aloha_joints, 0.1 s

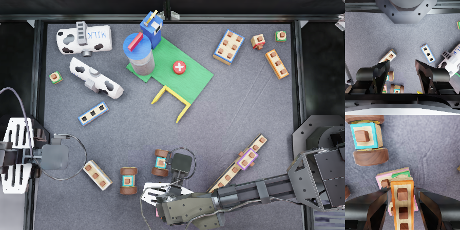R joints 16 27 -10 -2 69 120, -129 -7 59, 0 1 -100, -23 -97 -1, 31. L joints -6 -38 37 0 89 -5, -12 306 201, -1 -4 -100, 100 0 0, 53. Camera 2 -9 844, 12 0 -99, 0 -100 0
[-0.110, -0.657, 0.640, 0.005, 1.548, -0.088, 0.98, 0.283, 0.475, -0.168, -0.036, 1.209, 2.095, 0.57]

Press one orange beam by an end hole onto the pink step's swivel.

[-0.106, -0.634, 0.644, 0.011, 1.549, -0.091, 1.00, 0.280, 0.473, -0.156, -0.047, 1.197, 2.092, 0.00]
